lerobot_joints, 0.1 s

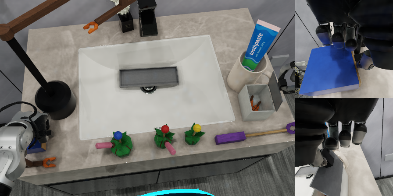R joints -40 -65 -1 50 -11 -32 54, 345 -321 137, 3 43 -90, -100 5 -1, 15, tips -7 -83 147, -10 -114 145, 6 -80 107, 19 -83 99, 33 -86 91. L joints -32 76 -33 -1 21 15 -40, 306 280 30, -16 -1 -99, 98 6 -17, 23, tips -5 76 146, -8 113 144, 7 78 106, 19 80 98, 33 85 91. Camera 76 30 669, 44 -4 -90, -8 -100 0
{"right_j1.pos": -39.6, "right_j2.pos": -65.4, "right_j3.pos": -1.1, "right_j4.pos": 50.2, "right_j5.pos": -11.4, "right_j6.pos": -31.7, "right_j7.pos": 54.5, "right_grip.pos": 19, "right_thumb_x.pos": -7.5, "right_thumb_y.pos": -83.3, "right_thumb_z.pos": 146.8, "right_index_x.pos": -10.2, "right_index_y.pos": -113.9, "right_index_z.pos": 145.0, "right_middle_x.pos": 5.9, "right_middle_y.pos": -80.4, "right_middle_z.pos": 106.7, "right_ring_x.pos": 19.4, "right_ring_y.pos": -83.0, "right_ring_z.pos": 98.6, "right_little_x.pos": 33.2, "right_little_y.pos": -86.4, "right_little_z.pos": 91.3, "left_j1.pos": -31.6, "left_j2.pos": 75.7, "left_j3.pos": -33.2, "left_j4.pos": -0.7, "left_j5.pos": 20.7, "left_j6.pos": 15.2, "left_j7.pos": -39.8, "left_grip.pos": 27, "left_thumb_x.pos": -5.5, "left_thumb_y.pos": 75.5, "left_thumb_z.pos": 146.2, "left_index_x.pos": -8.1, "left_index_y.pos": 113.4, "left_index_z.pos": 144.2, "left_middle_x.pos": 6.7, "left_middle_y.pos": 77.7, "left_middle_z.pos": 106.0, "left_ring_x.pos": 19.0, "left_ring_y.pos": 80.1, "left_ring_z.pos": 97.9, "left_little_x.pos": 32.9, "left_little_y.pos": 84.8, "left_little_z.pos": 90.7}

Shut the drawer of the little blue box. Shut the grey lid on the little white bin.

{"right_j1.pos": -37.2, "right_j2.pos": -65.9, "right_j3.pos": -1.2, "right_j4.pos": 43.9, "right_j5.pos": -12.1, "right_j6.pos": -27.4, "right_j7.pos": 53.9, "right_grip.pos": 7, "right_thumb_x.pos": -7.5, "right_thumb_y.pos": -83.3, "right_thumb_z.pos": 146.8, "right_index_x.pos": -10.1, "right_index_y.pos": -113.9, "right_index_z.pos": 145.0, "right_middle_x.pos": 5.9, "right_middle_y.pos": -80.4, "right_middle_z.pos": 106.7, "right_ring_x.pos": 19.4, "right_ring_y.pos": -83.0, "right_ring_z.pos": 98.6, "right_little_x.pos": 33.2, "right_little_y.pos": -86.4, "right_little_z.pos": 91.3, "left_j1.pos": -31.7, "left_j2.pos": 77.3, "left_j3.pos": -32.0, "left_j4.pos": -2.3, "left_j5.pos": 19.2, "left_j6.pos": 16.2, "left_j7.pos": -41.8, "left_grip.pos": 32, "left_thumb_x.pos": -5.4, "left_thumb_y.pos": 75.7, "left_thumb_z.pos": 146.2, "left_index_x.pos": -8.1, "left_index_y.pos": 113.4, "left_index_z.pos": 144.2, "left_middle_x.pos": 6.7, "left_middle_y.pos": 77.7, "left_middle_z.pos": 106.0, "left_ring_x.pos": 19.0, "left_ring_y.pos": 80.1, "left_ring_z.pos": 97.9, "left_little_x.pos": 32.9, "left_little_y.pos": 84.9, "left_little_z.pos": 90.7}
